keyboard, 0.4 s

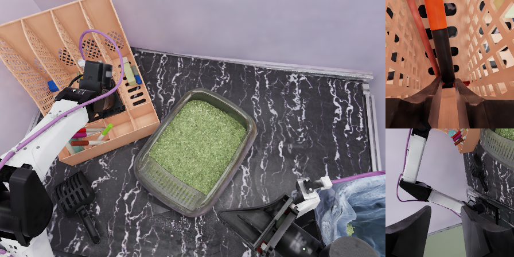R 66 482 -4, -70 33 63, 23 94 -23, 46. L -247 739 327, -7 88 47, 94 -10 33, 17. Camera 775, 0 94 33, 100 0 0

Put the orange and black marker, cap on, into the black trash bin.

L> f1 s1 x17
